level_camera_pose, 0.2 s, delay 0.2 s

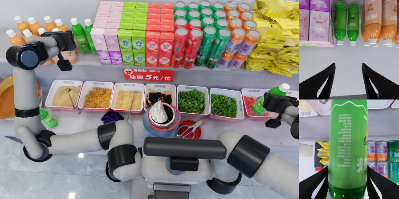R 549 675 395, 17 51 84, -98 0 20, 61. L -338 503 570, -6 48 87, -100 2 -8, 53. Camera 1042, 0 87 49, 100 0 0
R637669349517551584402500520061 L416626393494548587400502492053

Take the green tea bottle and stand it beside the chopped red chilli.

R666680341539550577410501544021 L399634405472550582406500467054
